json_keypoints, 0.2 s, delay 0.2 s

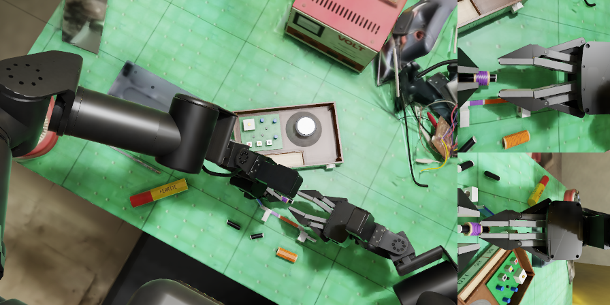R 321 -67 66, 0 91 -40, 100 0 0, 30. L 321 -13 55, 0 -59 -80, -100 0 0, 10. Camera 202 35 1059, 14 8 -99, 48 -88 0
{"right": {"points": [321.8, -176.4, 114.7, 296.6, -66.7, 66.1, 346.4, -66.5, 66.3]}, "left": {"points": [321.5, 58.4, 151.9, 305.7, -12.8, 55.4, 336.1, -12.8, 55.2]}}

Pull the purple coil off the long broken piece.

{"right": {"points": [319.8, -160.6, 103.3, 295.0, -50.6, 55.1, 345.0, -50.8, 54.8]}, "left": {"points": [321.5, 58.4, 151.9, 310.9, -12.8, 55.3, 330.9, -12.9, 55.3]}}
